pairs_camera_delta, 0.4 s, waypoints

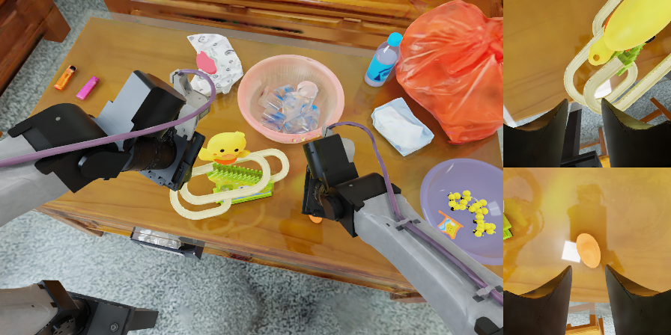R 147 81 677, 7 -1 100, 99 12 -6, 38. L -134 4 574, 27 -2 96, 85 47 -23, 39. Camera 705, 0 -43 -90

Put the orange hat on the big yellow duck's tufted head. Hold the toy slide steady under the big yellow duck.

R: position x=+2 y=+1 z=+1 rotation rx=+0.0 ry=+0.6 rz=+0.8 grip=-1 | L: position x=+0 y=+0 z=-1 rotation rx=+0.3 ry=+0.4 rz=-0.2 grip=-1
